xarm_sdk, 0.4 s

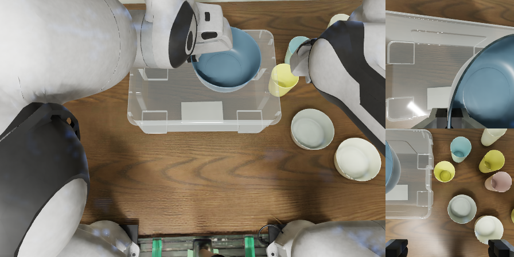R 329 -249 322, -1 -1 -100, 2 -100 1, 78. L 436 31 216, 0 -20 -98, 2 -98 20, 4. Camera 30 38 891, 32 -1 -95, 0 -100 1
right.set_servo_cartesian([329.3, -249.0, 322.2, 179.6, 0.4, 1.1])
right.set_gripper_position(850)
left.set_servo_cartesian([435.6, 31.4, 216.0, 168.4, 0.1, 1.1])
left.set_gripper_position(40)

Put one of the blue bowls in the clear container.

left.set_servo_cartesian([434.9, 31.8, 177.3, 168.4, 0.2, 1.2])
left.set_gripper_position(0)
